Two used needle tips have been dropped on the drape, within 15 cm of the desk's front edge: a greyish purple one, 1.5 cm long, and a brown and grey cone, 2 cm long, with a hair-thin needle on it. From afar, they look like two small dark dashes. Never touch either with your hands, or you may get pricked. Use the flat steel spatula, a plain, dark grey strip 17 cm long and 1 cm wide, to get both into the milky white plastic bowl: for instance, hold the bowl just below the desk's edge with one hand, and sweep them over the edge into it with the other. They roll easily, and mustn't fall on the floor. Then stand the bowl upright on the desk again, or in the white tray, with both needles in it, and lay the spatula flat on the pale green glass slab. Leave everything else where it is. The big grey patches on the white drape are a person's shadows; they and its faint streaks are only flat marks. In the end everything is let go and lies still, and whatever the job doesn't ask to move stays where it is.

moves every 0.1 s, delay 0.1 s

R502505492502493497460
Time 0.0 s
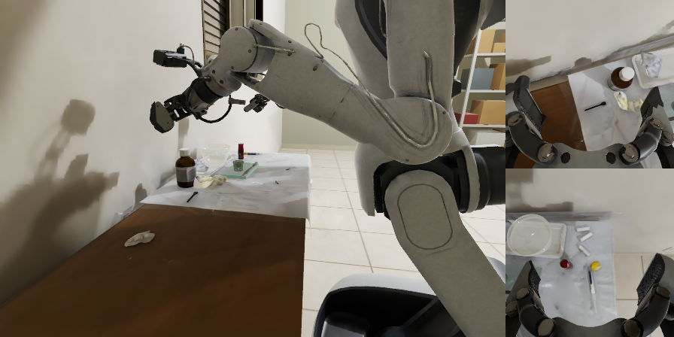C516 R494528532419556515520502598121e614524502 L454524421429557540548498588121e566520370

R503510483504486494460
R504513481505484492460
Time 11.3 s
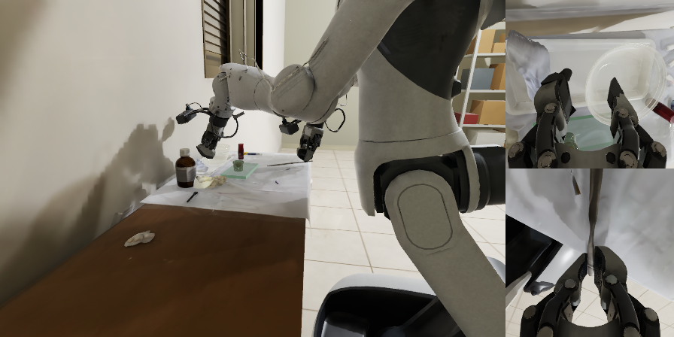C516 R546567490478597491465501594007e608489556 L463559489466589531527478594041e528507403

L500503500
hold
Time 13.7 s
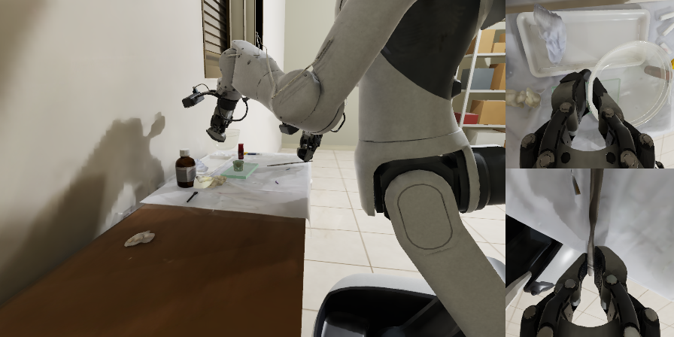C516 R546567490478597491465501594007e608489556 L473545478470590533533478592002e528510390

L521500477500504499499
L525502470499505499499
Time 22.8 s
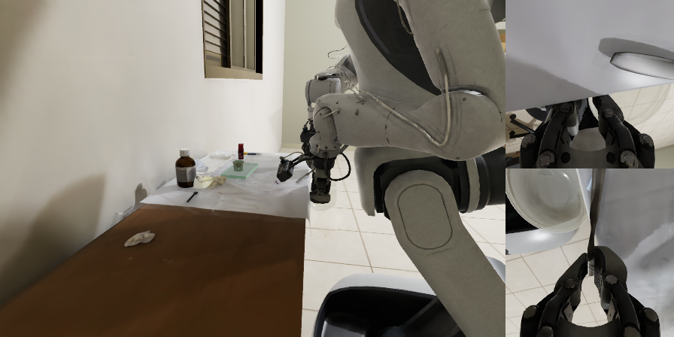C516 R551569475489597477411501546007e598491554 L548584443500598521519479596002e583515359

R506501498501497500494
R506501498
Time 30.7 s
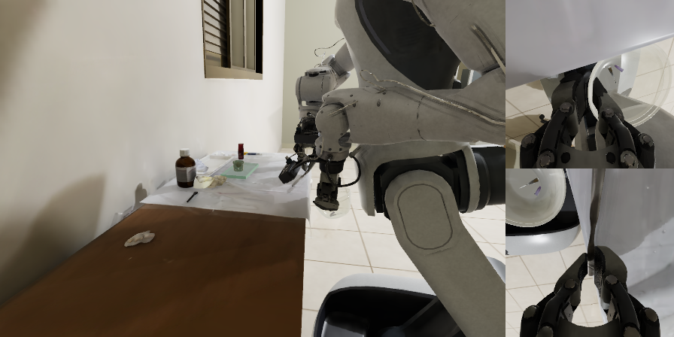C516 R542567463493597476407502538007e579492548 L550580426504598521540479589002e590507346

R476495515500498501494 L494469500501504503499e483499487
R476496516500498501494 L493470501501504503499e479500487
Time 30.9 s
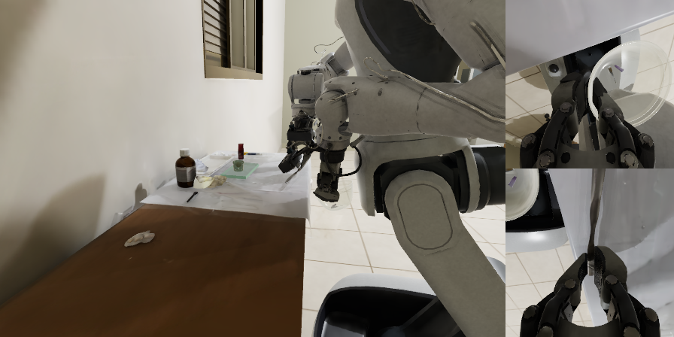C516 R537566467493597476407502536007e578490549 L549573425503598522543479588002e588506344

R475497517500497501494 L492467501501505502499
R474498517501498501494 L491468502502504502499
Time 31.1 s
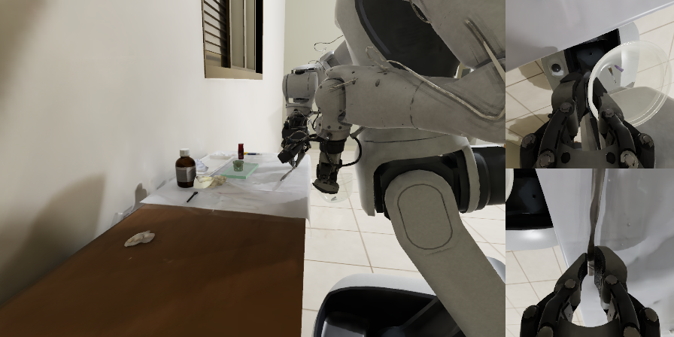C516 R533565469494597476406502533007e577488550 L549567425503597522546479586002e585506342

R474498516501498501494 L480475503503503505499
R472497516500497500494 L470481503504502507499e472502492
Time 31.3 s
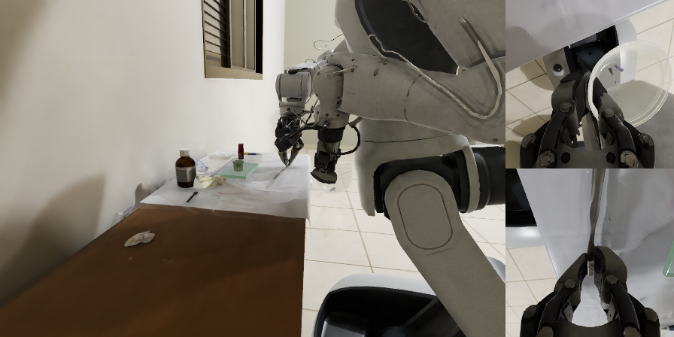C516 R528565473494597476405502531007e576487550 L547561426502597524549478584002e581506341

R474497514500498501494 L470485502503501506499
R474497514500498501494 L468493503503501506499
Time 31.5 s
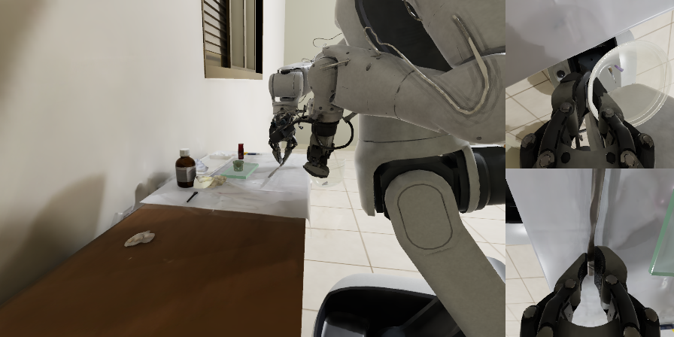C516 R523565476495597476404502529007e575486550 L541558426499596526551478583002e577507339

R475497513500496500494 L464498505504500506499
R474497514 L465501503504499506499e475498493
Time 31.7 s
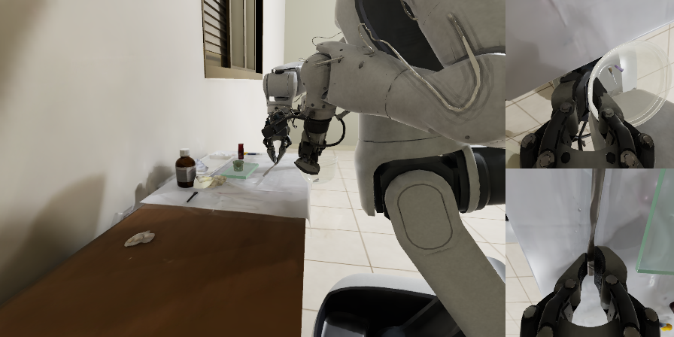C516 R519564478496597476404502526007e574485550 L535556427495596529553478582002e573507339

R477497512500498501494 L465500503504499506499e473497491
R479498511499497501494 L462501502503500507499
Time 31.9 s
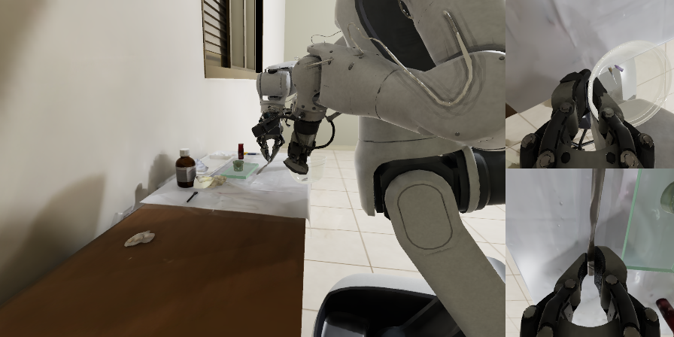C516 R515564481496597476403502525007e572484550 L530556428492594532552477582002e571507338

R481498510 L465500503503500506499
R484499508 L468501503503500505499
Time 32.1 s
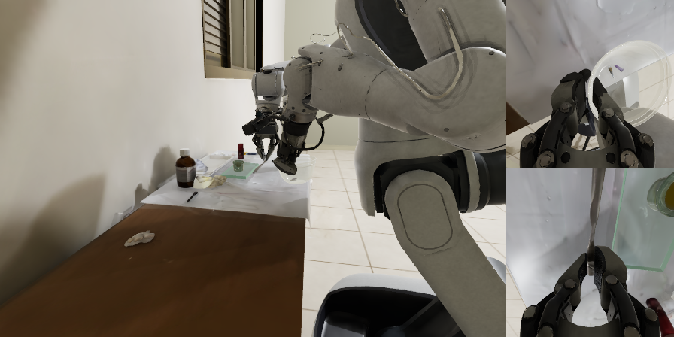C516 R511564483496597475403502522007e571483549 L521556429487593535554477581002e566507337

R487500506500499500494 L471500503503500505499e483498497
R488500504 L475500502502499504499e482496495
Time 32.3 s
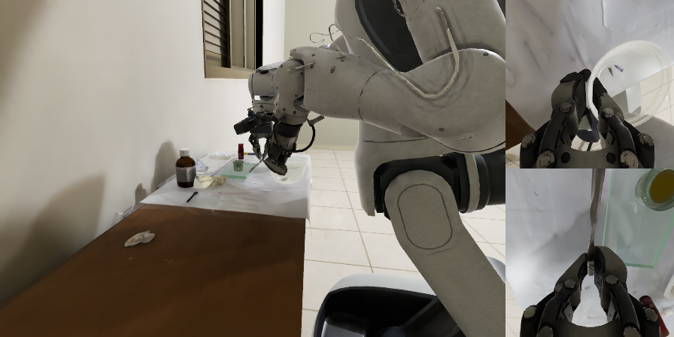C516 R508564485496597475402502522007e570483549 L515556430484591537555477580002e564507338

R491500503 L483501500501499503499
R492502502 L487502501501500503499
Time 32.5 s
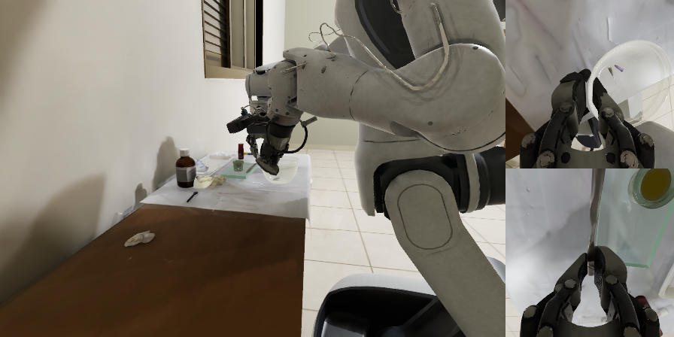C516 R506564486496597475402502521007e569483548 L511556430482590538556477580002e561506337

R491504502 L488503501501500502499
R491504502 L488503501501500502499
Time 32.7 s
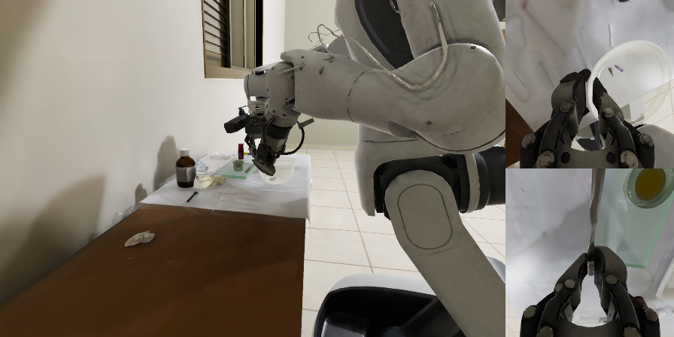C516 R505565486496597475402502521007e568483548 L509557430480590539556478580002e560506337

R494503501 L490502501e493498498
R496503500 L495504501e493497497
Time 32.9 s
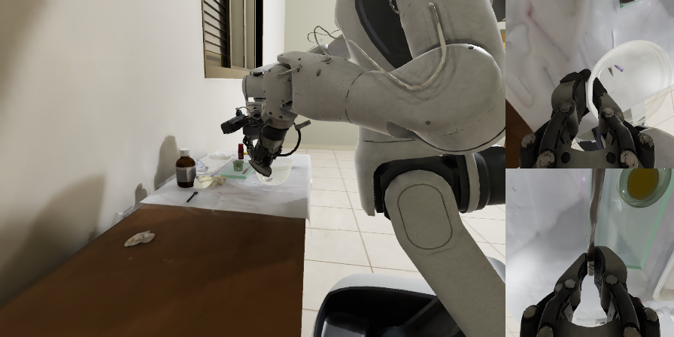C516 R504566487496597475402502521007e567483547 L507557431479589540556478579002e560506337

R498504500 L497506500
R499504499 L498507500
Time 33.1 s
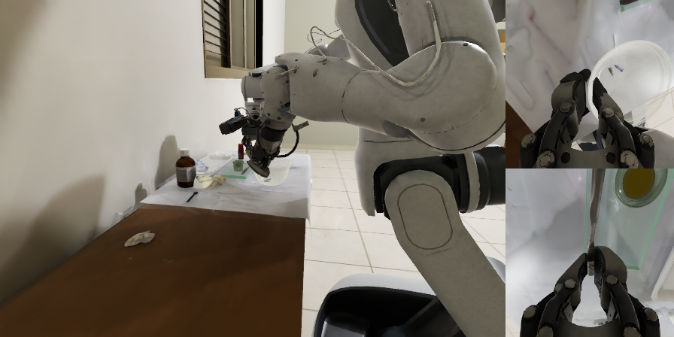C516 R503566487496597475402501522007e567483547 L506558431479589540557478579002e558506337

R500504499 L498507500
R500504499 L499506500
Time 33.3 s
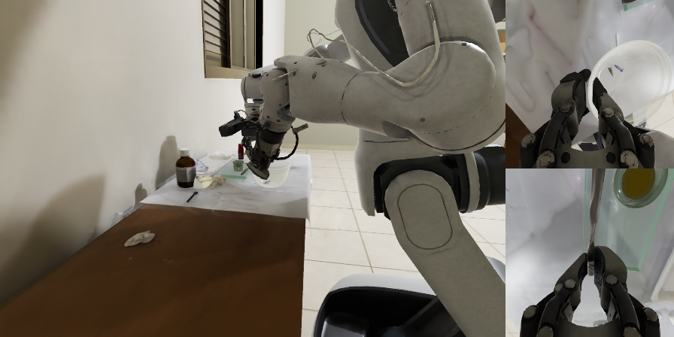C516 R503567487496597475402501522007e567483546 L505559431479589540557478580002e558506337

R500503500 L500503501
L500502501
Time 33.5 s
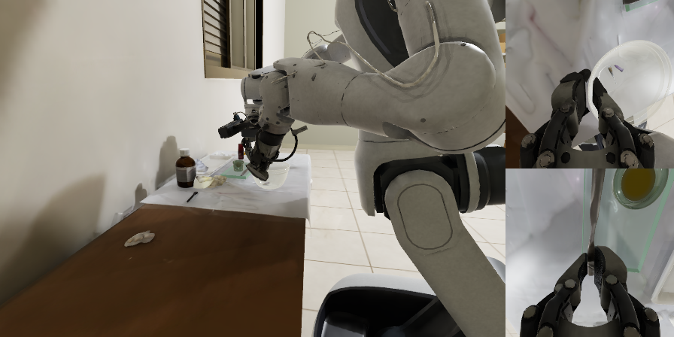C516 R502567487496597475402501522007e567484546 L505560431478589540557478580002e558506337

hold
hold
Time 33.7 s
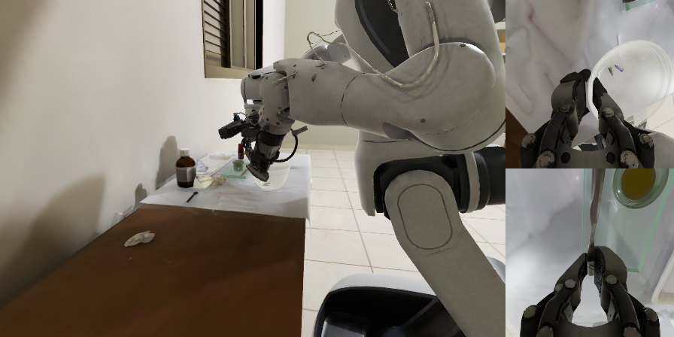C516 R502567487496597475402501522007e567484546 L505560431479589540556478580002e558506337

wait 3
R500500500500500500514 L500500500500500500529
R500500500500500500514 L500500500500500500529
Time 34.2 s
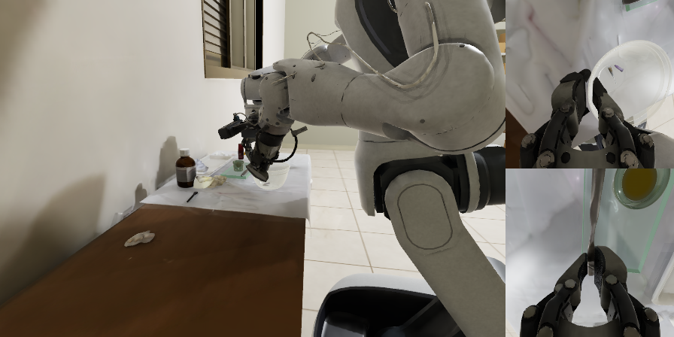C516 R502567487496597475402501521007e567484546 L505560431479589540556478580002e558506337

R500500500500500500511 L500500500500500500521
L500500500500500500505
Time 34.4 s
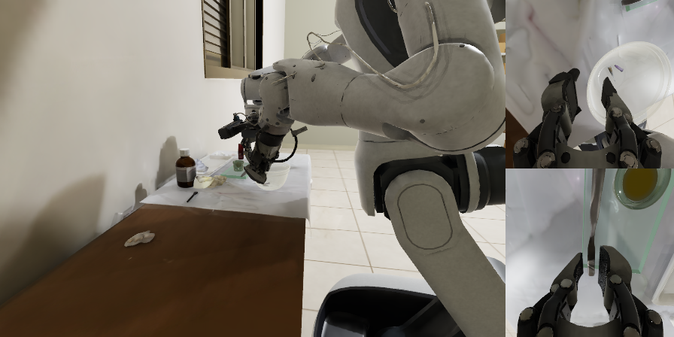C516 R503567487496597475402502521018e567484546 L505560431479589540556478580025e558506337

hold
hold
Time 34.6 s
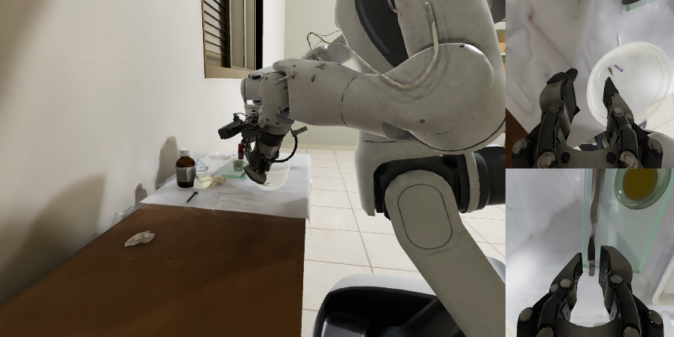C516 R503568487496597475402502521019e567484546 L505560431479589540556478580029e558506337

hold
R500489500 L503490495
R500479500 L505481491
R500468504 L500472486
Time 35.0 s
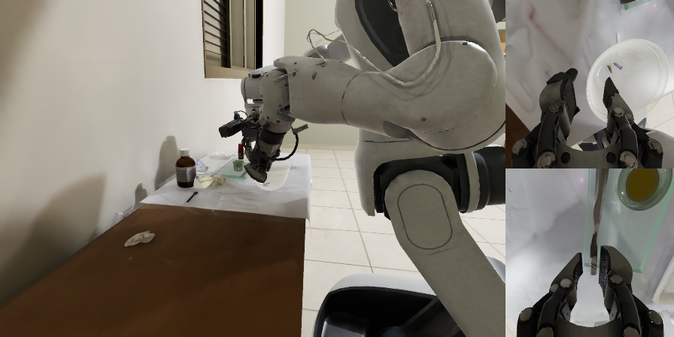C516 R503565486497597475402502521019e567483547 L506558430479589540557478579029e558505336

R502463508 L495468484
R507461514 L482468484
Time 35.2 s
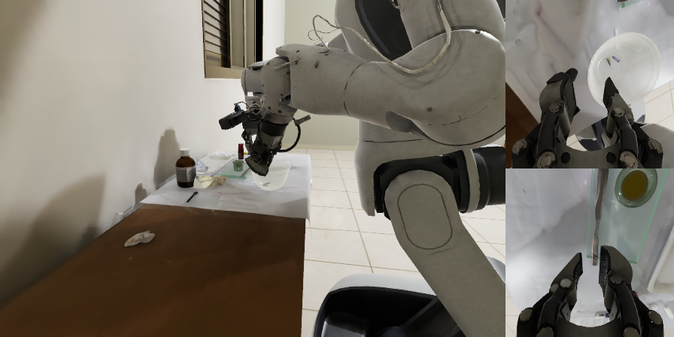C516 R504559487497597475402503521019e568480548 L506552427480589540557477579029e558503333

R512461519 L474470484
R507477515 L479481490e483488491
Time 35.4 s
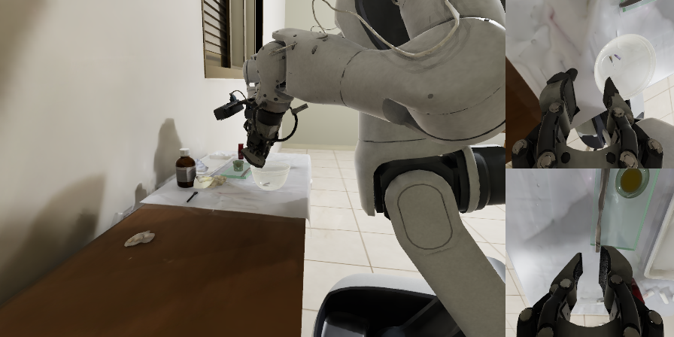C516 R506552489497597474402502521019e570477551 L503546424480589540556477579029e556501331

R501491507 L491492497e490491492
R500499502
